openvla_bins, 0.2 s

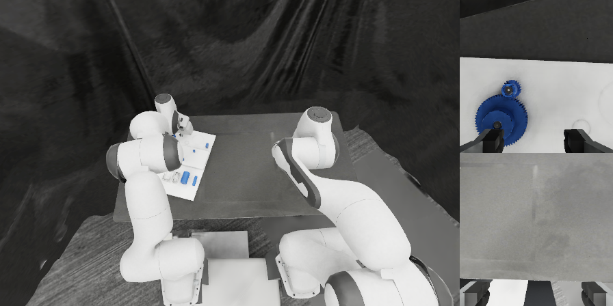R 257 16 986, 0 46 89, 100 -5 3, 78. L -289 -105 1348, 0 47 88, 98 19 -10, 50. Camera 1197, -1 -47 -88

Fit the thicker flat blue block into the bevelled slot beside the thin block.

128 128 128 128 128 128 255 147 133 125 127 128 128 101
